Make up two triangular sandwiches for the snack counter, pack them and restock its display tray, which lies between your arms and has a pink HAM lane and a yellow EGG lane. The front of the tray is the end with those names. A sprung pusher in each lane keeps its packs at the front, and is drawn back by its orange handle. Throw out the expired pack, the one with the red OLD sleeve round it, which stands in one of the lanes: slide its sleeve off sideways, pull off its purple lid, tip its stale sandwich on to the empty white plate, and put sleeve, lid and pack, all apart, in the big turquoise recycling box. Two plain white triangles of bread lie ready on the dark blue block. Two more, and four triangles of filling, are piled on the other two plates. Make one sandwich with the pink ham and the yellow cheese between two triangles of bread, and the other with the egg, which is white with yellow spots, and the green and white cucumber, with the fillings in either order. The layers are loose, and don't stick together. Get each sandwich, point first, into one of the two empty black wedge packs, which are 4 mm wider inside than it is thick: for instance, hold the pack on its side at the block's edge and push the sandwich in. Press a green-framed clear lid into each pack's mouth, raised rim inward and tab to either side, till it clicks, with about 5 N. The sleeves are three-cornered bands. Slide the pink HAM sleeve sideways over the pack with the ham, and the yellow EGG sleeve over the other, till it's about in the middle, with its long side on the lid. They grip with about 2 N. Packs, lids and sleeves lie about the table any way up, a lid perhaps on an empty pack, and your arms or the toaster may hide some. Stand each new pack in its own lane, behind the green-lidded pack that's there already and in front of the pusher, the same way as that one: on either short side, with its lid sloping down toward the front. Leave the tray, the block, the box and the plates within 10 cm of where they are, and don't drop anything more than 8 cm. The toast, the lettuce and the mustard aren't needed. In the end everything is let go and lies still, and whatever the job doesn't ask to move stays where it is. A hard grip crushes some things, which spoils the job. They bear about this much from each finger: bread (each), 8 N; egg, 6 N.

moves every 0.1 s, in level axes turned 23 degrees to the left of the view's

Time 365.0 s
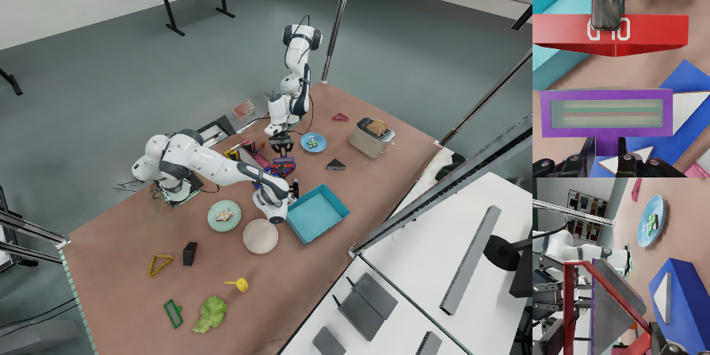C544 R514705483550527582502595467076e400623491 L528707505504593464412520543022e598596609

R497499490496498500490 L503500507
R499501494496498500490 L500498504
R499501495496498500490 L498498502
R499501495496498500490 L497498502
R499501495496498500490 L497498502
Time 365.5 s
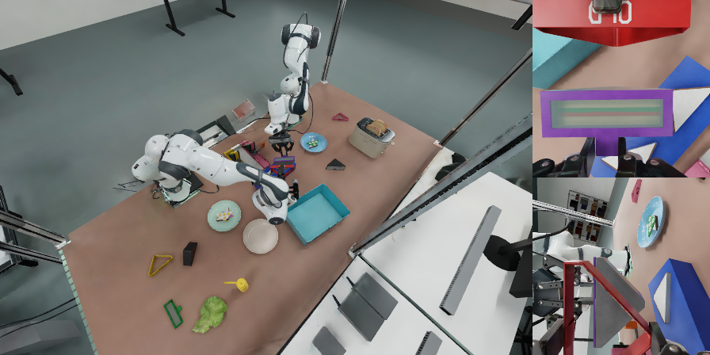C544 R514704483550528582502594467076e399623490 L529707506505593463412521543022e597595612

R499502495496498500490 L498499502
R500501496497498500490 L499499502
R501501497
hold
hold
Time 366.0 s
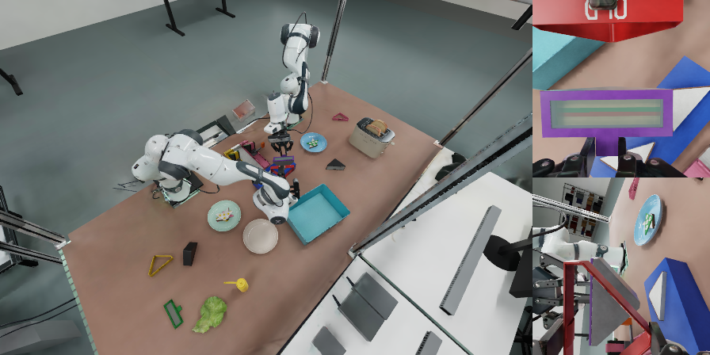C544 R514704481548531582503593463076e399623490 L529707507505593462412522543022e596595613

R501502500
R501502499
R501502499
R501503499
R501503500
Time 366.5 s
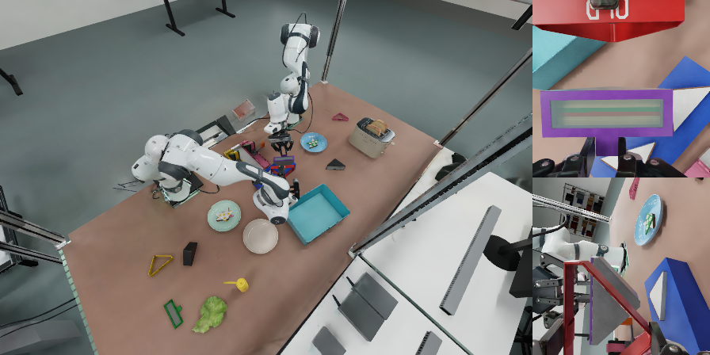C544 R514704481548530582503593464076e399623490 L529707507505592462412522543022e596595613

R501502500
hold
hold
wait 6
R504504493498504504490
R507506486496508507490
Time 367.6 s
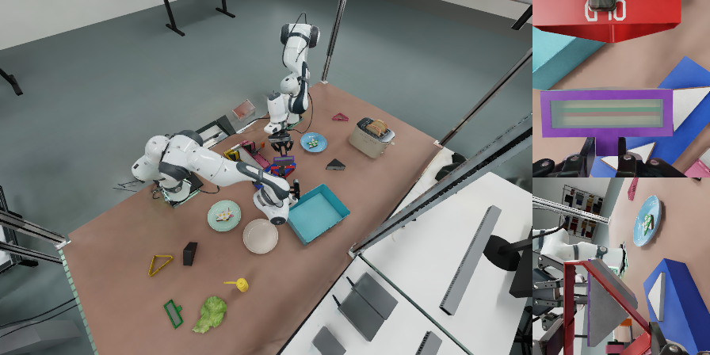C544 R514705480550531581501593464076e399623490 L529707507505592462412522543022e596595613

R513512471491516515490
R518515460486522521490
R521517451482527527490
R521516447479530530490
R521515445478531531490
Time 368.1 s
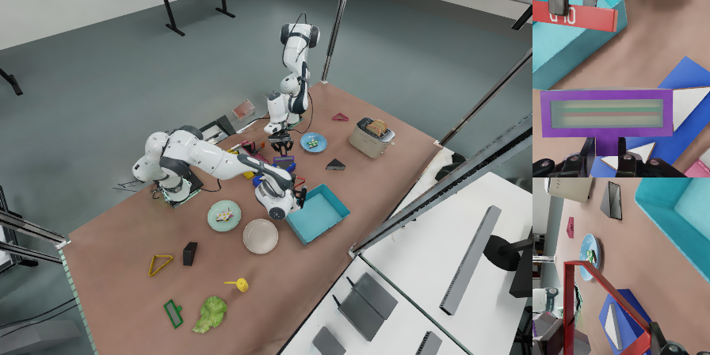C544 R523714462558559556462581454076e402621495 L529707507505592462412522543022e596595613

R521515444478532532490
R522516442479532531490
R523517439479533531490
R524520436479533530490
R527524433478533530490
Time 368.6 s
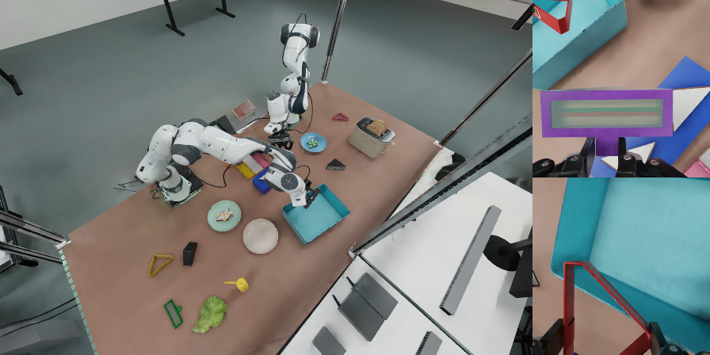C544 R529720442540590514417543464076e413624504 L529707507505592462412522543022e596595613

R528531438480528526490
R527536445483524522490
R520543460488515516490
R514547470491509510490
R508550481494504506490
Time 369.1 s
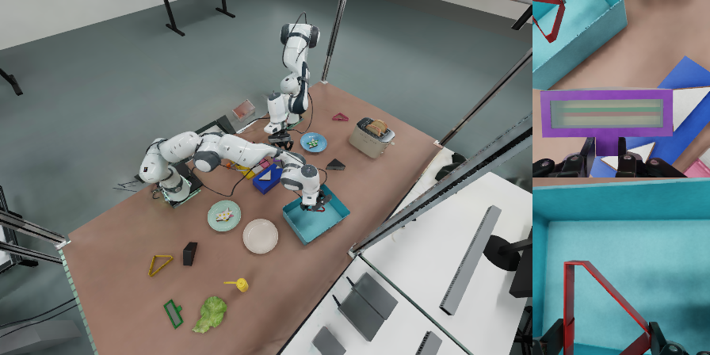C544 R536734428520598492403519483076e428646504 L529707507505593462412522543022e596595613

R503548488496501504490
R502543492497500502490
R502539492497500501490
R503530493497500500490
R504523494
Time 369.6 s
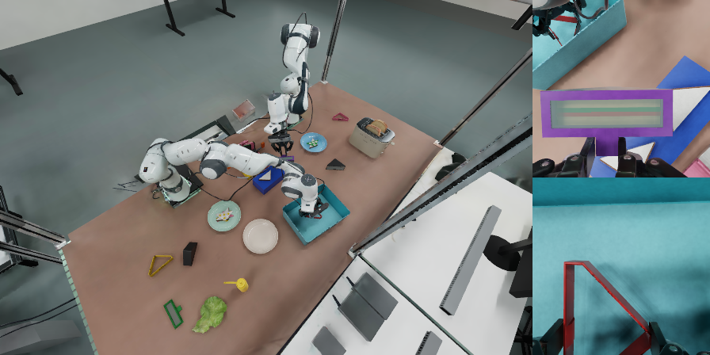C544 R536756426516598490402515484076e431660502 L529707507504593463412522543022e596595613

R505511495
R505502495
R505496496
R504496497
R503496497
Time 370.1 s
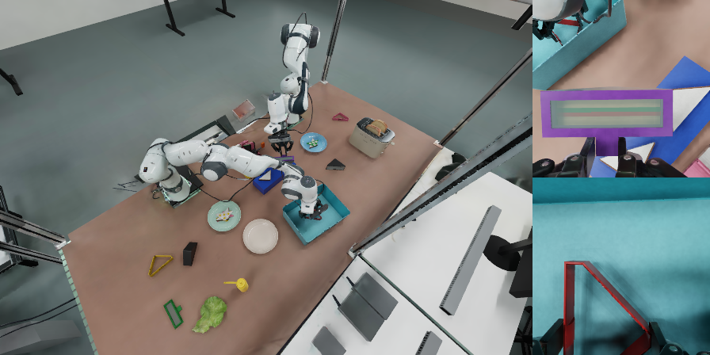C544 R536759425517598490402515484076e431663502 L529707507504593463412522543022e596595613

R503496497
R503493497498499500514
R503490497498499500508
R502477498499499500508
R500465498499499500506
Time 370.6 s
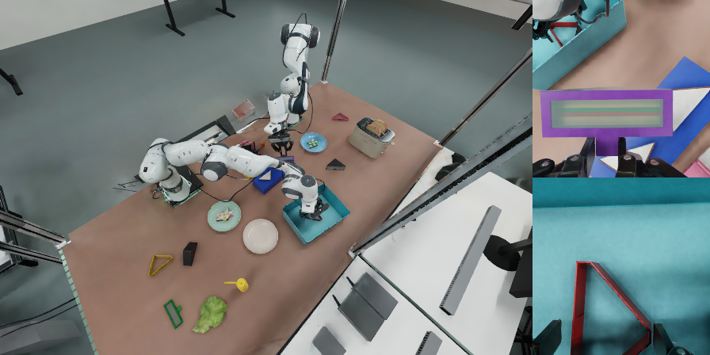C544 R538756425518598489403516484083e431663502 L529707507504593462412522543022e596595613

R498446499
R495430500
R491420502501500503500
R488417504501500504500
R487427504501500504500
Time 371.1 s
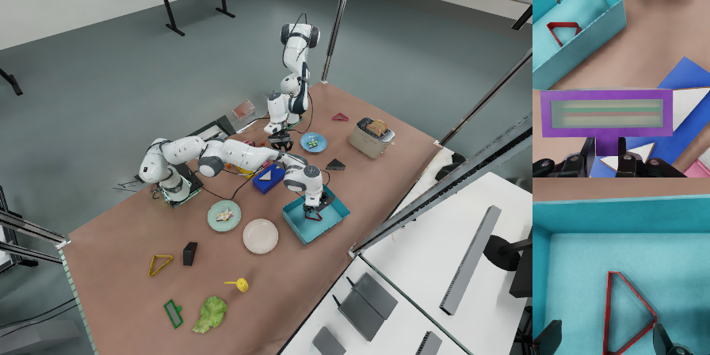C544 R540733424520597488403518483083e429654502 L529707507504593462412522543022e596595613

R488439504501500504500
R489461504501500504500
R490477503500500504500
R491490502500500503500
R491496503500500503500
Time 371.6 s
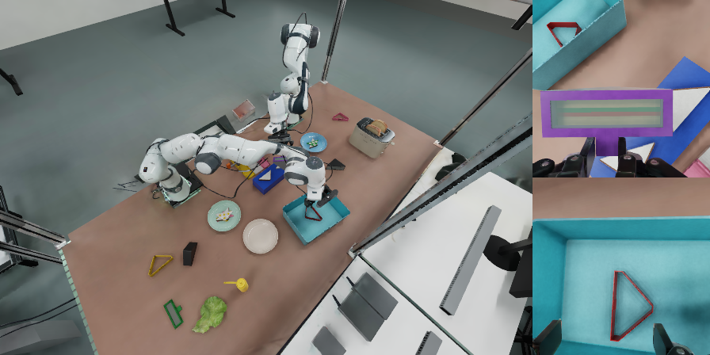C544 R539721424520597488403517483083e428649502 L529707507504593462412522543022e596595613

R491496503500500503500
R491496503500500503500
R491496503500500503500
R491496503500500503500
R492496504500500503500
R493496504
R495496505
R496497505
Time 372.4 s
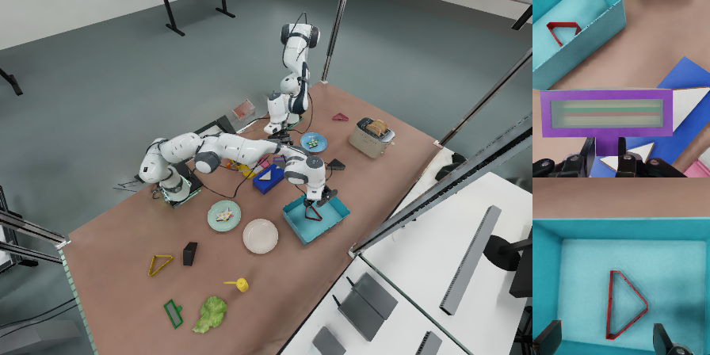C544 R537720424517598488403515483083e428648503 L529707507504593462412522543022e596595613

R498499503
R498501502
R500501500
R500502499
R502501498
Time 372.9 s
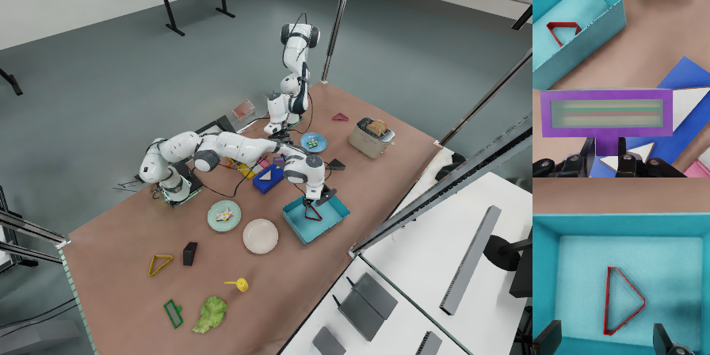C544 R536720425516598489403514483083e428646504 L529707507504593462412522543022e596595613

R502500498
R503500498
R503500498
R503500498
R503500498
R498497505505502498486 L498499498500495502490
R494494512510504498486 L496499497500489505490
R485487529523508496486 L491498494501478511490
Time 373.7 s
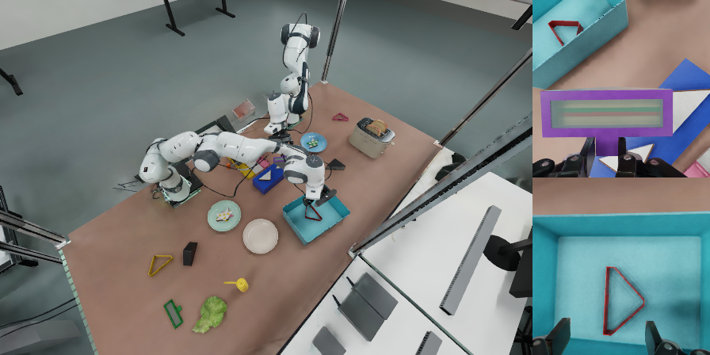C544 R536720425516598489402514484070e428646504 L529707507504593463411521541022e596595613

R477481546534511494500 L487498491501469516490
R470474561544514491500 L483498489501461520490
R465468568549516490500 L482498487502457522490
R462465574551517490500 L481499486502454523490
R462464578552517490500 L481499485502454523490
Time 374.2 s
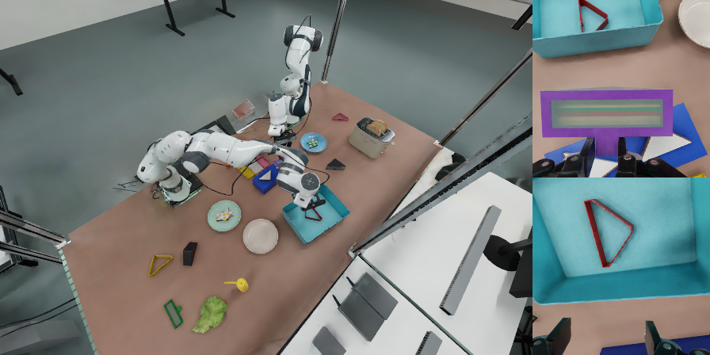C544 R526714441525593529403522511069e419635499 L523705503499594465400498498022e598596607

R462465579552517490500 L480498485502453523490
R463465579552517490500 L480498485501454523490
R464466574549517490500 L480497485501454522490
R466465568546516491500 L480496484500455522490
R474469554536514492500 L481496485499461520490
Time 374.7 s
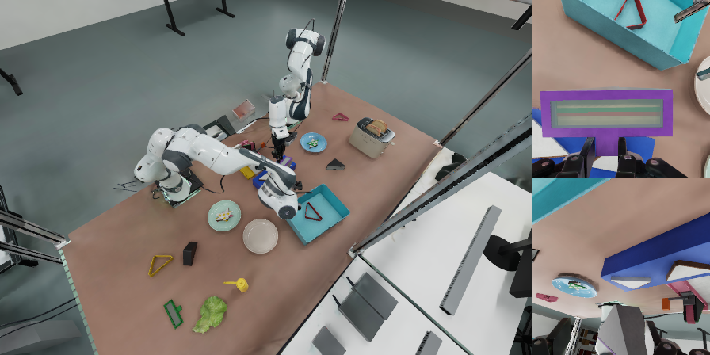C544 R512704467543555571411513544069e405621497 L517705499493594466426473439022e598598600

R481472541527511493500 L483496486499466518490
R491477526516508494500 L488497490498477513490
R498480516510505495500 L492497492498485508490
R502482508506503495500 L495497494498492505490
R505484504505503495500 L497497495498495503490
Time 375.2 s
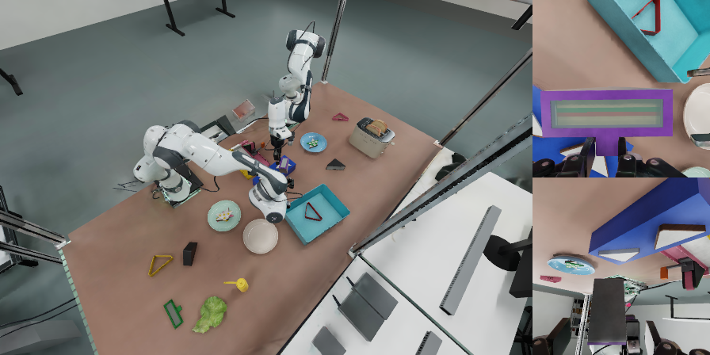C544 R507701475548544576414506550069e400616499 L513704497490593465445466423022e598599598

R505485502504503495500 L497497495497497502490
R505485501504503495500 L497498496497497502490
R503487501503502496500 L497498497498498502490
R501491500502502497500 L498499499
R500495500
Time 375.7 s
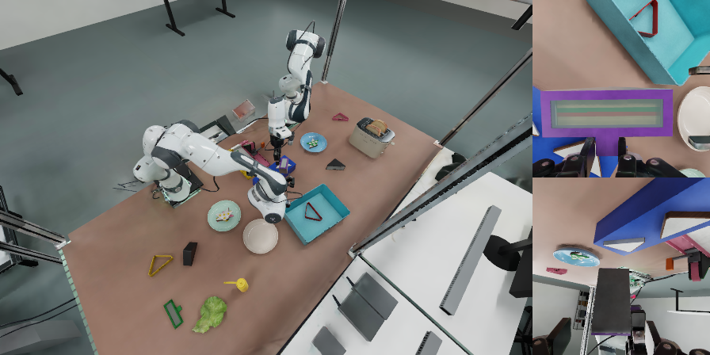C544 R509698475551539576416507553069e399615499 L513704496490592463448463423022e598599598

hold
hold
R501502501
R501502500
R501501499
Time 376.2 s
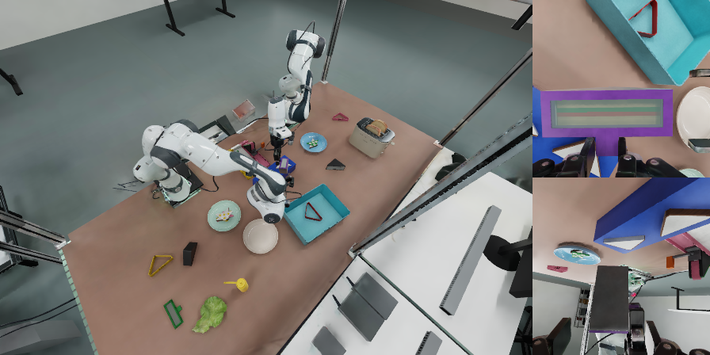C544 R508697476552538576416508553069e398614499 L513704496489592463448463423022e598599598

R501501499
R501501499
R501501499
R501501499
R501501499
R505504503
R508506508500500502500
R515511517501501503500
R521516524502502505500
R522518525502502506500
R521517523502502507500
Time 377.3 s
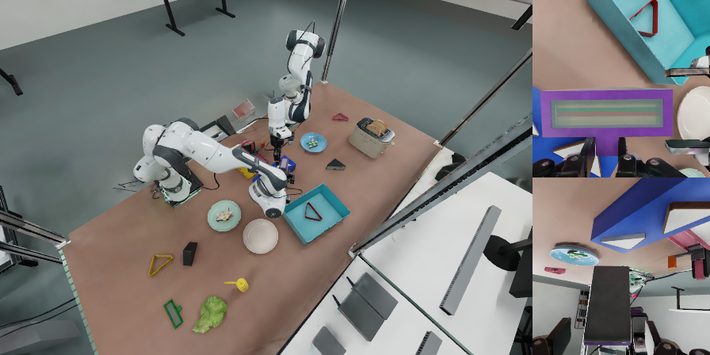C544 R513700482551539576416506554069e400614500 L513704496489592463448463423022e598599598

R515513514502502505500
R511510507502502504500
R507507501502502503500
R505506498501502502500
R505506497
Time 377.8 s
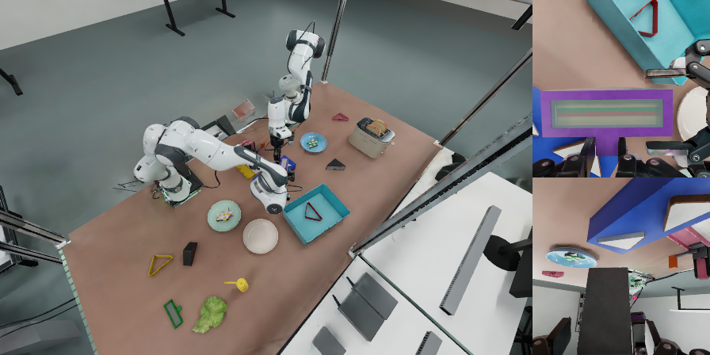C544 R515701486551540576416503554069e401615501 L513704496489592463448463423022e598599598

R505506498
R505505498
R504505499
R504504499501500502460
R504502500501500501460
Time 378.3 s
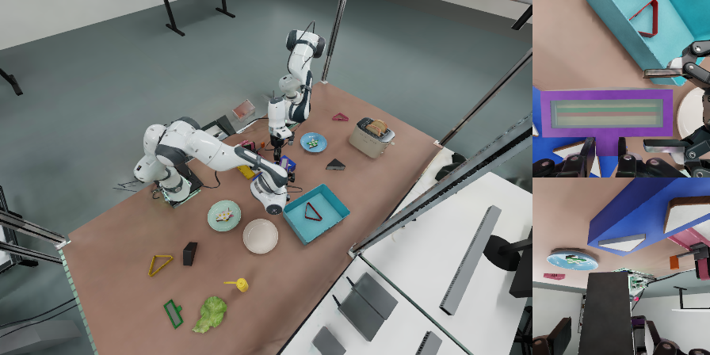C544 R515703485551540576417501555061e401615501 L513704496489592463448463423022e598599598

R504501499500500501460
R504499499500500500460
R502498499500499500460
R502498499500499500460
R501498500500499500460
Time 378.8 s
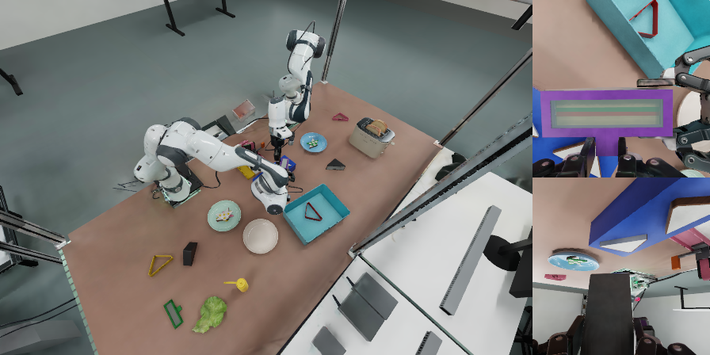C544 R516703485552540576417501556045e402615501 L513704496489592463448463423022e598599598

hold
L498499501
R499498501 L498499501
R499498501 L498499501
R499498501 L498500501
L498500502
L498500502
L498500502
L498501502
L498501502
L498501501
L498501501
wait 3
L500500501501501501490
hold
L500497502503502504490
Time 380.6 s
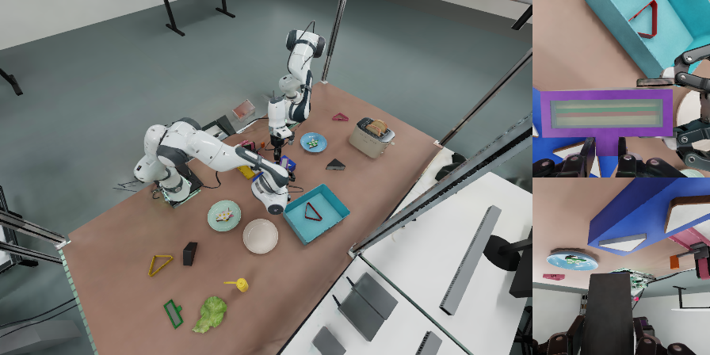C544 R516703485551540576417501555045e402616501 L513704496490592463448463423022e598599598

L501495502504504506490
L502494502505505508490
R502501498 L503493501505506509490
R501501498 L503492502505506509490
R501502498 L504492502505506509490
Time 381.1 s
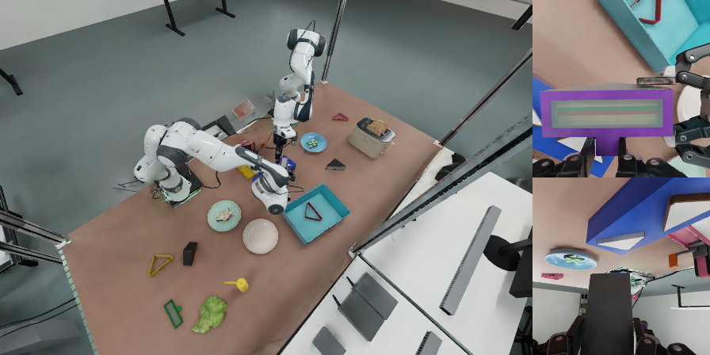C544 R516702485550539577416500555045e402616501 L513702497480593471448464422022e600599599

R501502498 L504492502504506509490
R501502498 L504491503504505509490
R501502498 L503490503502504507490
R501503498 L503489504501503505490
R500503499 L506486504
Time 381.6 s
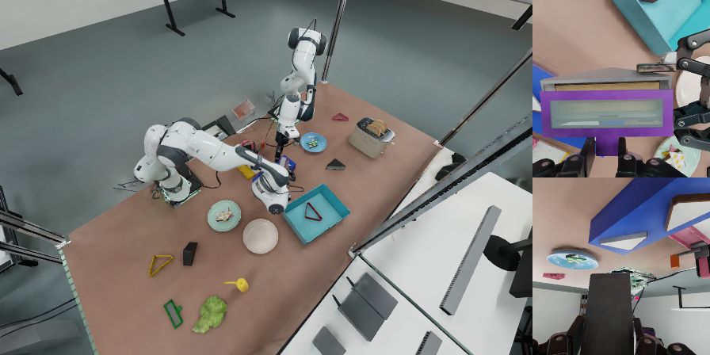C544 R517702485551540576416501555045e402616501 L511699499469593478447464423022e601598601

R499504501 L510484503
R498503501 L516479503
R498502501 L520476504
R498501500 L523477505499498498490
R498500500 L524479504499498497490
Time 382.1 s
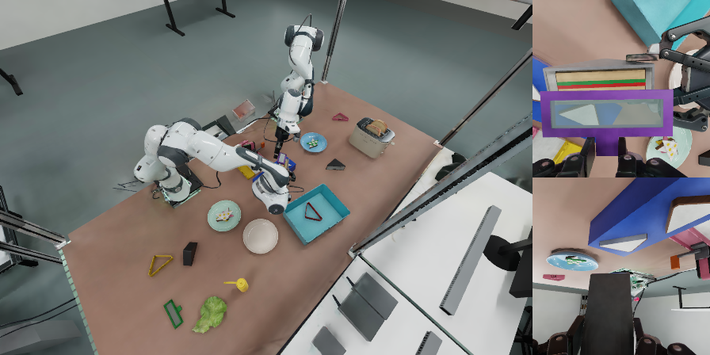C544 R517703485551540576417501555045e402616501 L511693500466591478447462424022e599596607

R498499500 L522486503499498497490
R498499500 L519492501499498497490
R498499500 L517497499
R498499500 L515499498
R498499500 L514500497
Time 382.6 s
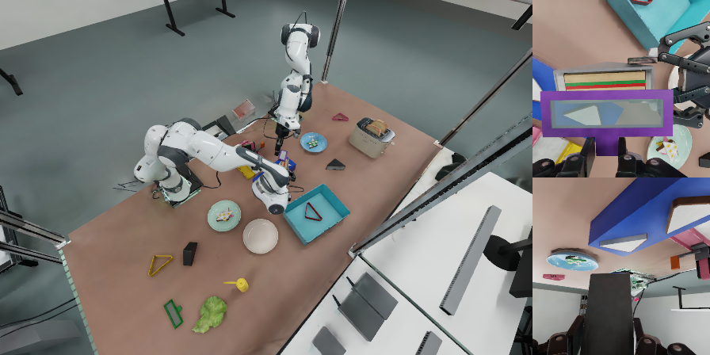C544 R517703485551540576416501555045e402616501 L513689502469592476447462424022e596595613

R498499500 L514499497
R498499500 L512499497
R498499500 L509498499
R498499500 L504498501
R498499500 L500499502
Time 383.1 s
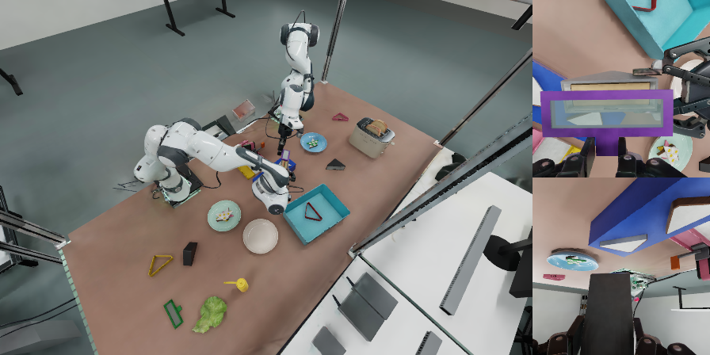C544 R516703485551540576416501555045e402616501 L516689501469592476448463423022e596595614

R498499501
R499498501
R499498501
R500498501
R500498501
R500498501
R500498501
R500498501
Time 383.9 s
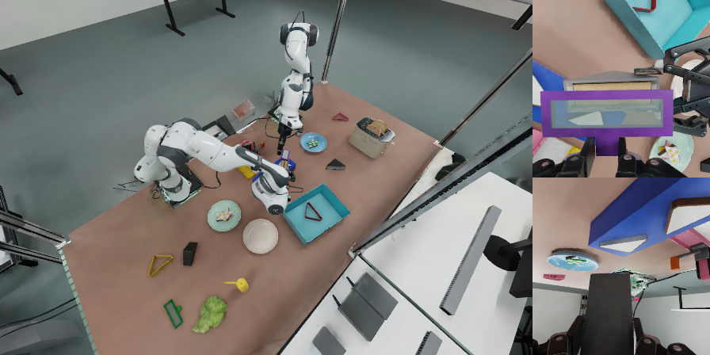C544 R516703485551540576417501555045e402616501 L516689502470592476447463424022e596594615

hold
hold
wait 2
R492502494499503502490 L504504489501498501490
R483504488498505503490 L508507480501495501490
R463509474497511507490 L517516460502489501490
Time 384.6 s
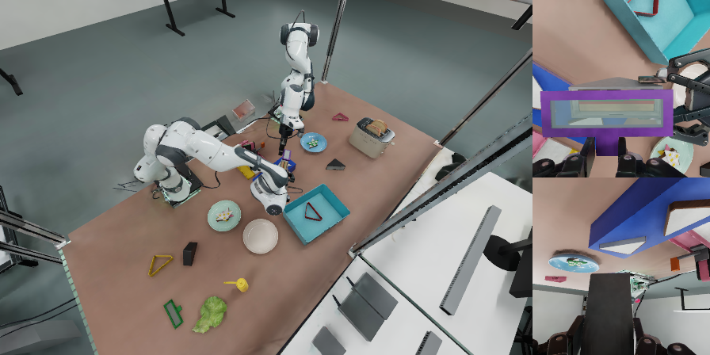C544 R514704483552541575418501557045e400614501 L519690499472593475449463422022e597595613

R446512462495516511490 L523522441502485502490
R430514452494520514490 L526528425503482504490
R421514448493523516490 L525534416504480506490
R417514449493523517490 L523539413505479506490
R415515450492523518490 L521541412505479505490
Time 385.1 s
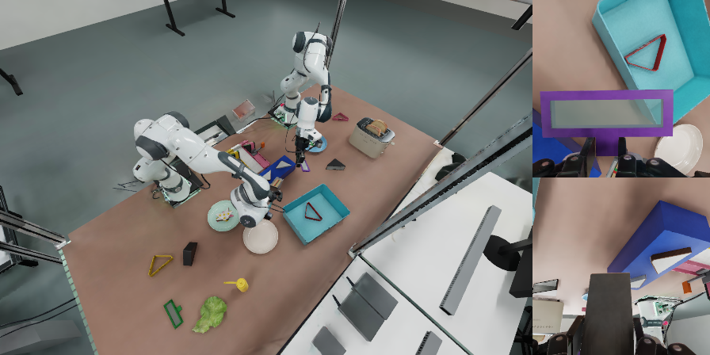C544 R491710464563554556436495577045e389606506 L535699474478593471472465411022e606602592

R415517451492522519490 L521540412504479504490
R417517451492522519490 L523538412504478502490
R418517450493522519490 L525537412504478501490
R419516449493522518490 L527536411504477500490
R419516448493522518490 L526538413503478500490
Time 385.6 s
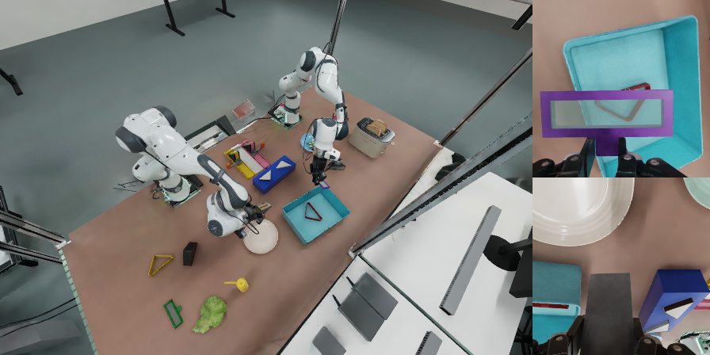C544 R460718444563572530464492593045e379599512 L549710444483594470500469405022e607618570

R419515447493522518490 L525541415503479500490
R424516449494521517490 L518548429502483499490
R428517451494520516490 L512554442501487499490
R444522461495516514490 L503561462500491498490
R457528470496512512490 L498564477500495498490
